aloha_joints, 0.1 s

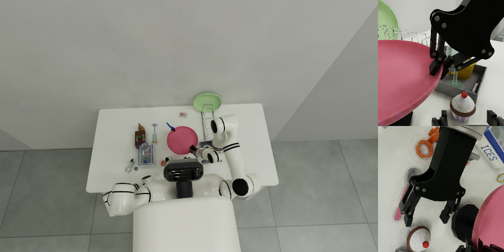R joints 105 92 -35 116 -6 -46 -110, 323 -59 115, 43 32 -84, 67 51 54, 6. L joints -8 -109 -28 -78 10 -2 151, 268 -49 50, 44 -75 -50, -86 -51 0, 63. Camera -187 -10 1438, 46 -3 -89, -9 -100 -1
[-0.135, -1.906, -0.488, -1.358, 0.181, -0.037, 2.627, 0.94, 1.834, 1.606, -0.617, 2.026, -0.103, -0.802, -1.922, 0.09]

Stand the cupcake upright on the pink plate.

[-0.175, -1.993, -0.508, -1.249, 0.185, -0.056, 2.633, 0.94, 1.834, 1.606, -0.617, 2.026, -0.103, -0.802, -1.922, 0.00]
